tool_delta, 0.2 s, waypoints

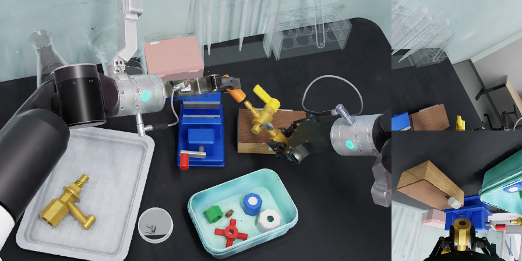R 147 736 442, -53 74 41, -55 6 -83, 23. L 53 655 496, 83 40 40, 53 -78 -33, 17. Camera 852, 0 85 53, 100 0 0

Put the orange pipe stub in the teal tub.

R500501500500500500487 L494520488500501500485
